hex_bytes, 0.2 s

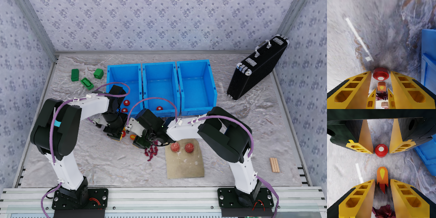R -111 921 409, -56 80 20, 34 1 94, 31. L -182 920 433, 14 99 -6, 34 1 94, 38. Camera 934, 0 86 52, 100 0 0

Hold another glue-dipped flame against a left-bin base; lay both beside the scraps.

8408007837F080180DA907F080E78B8008008009A2
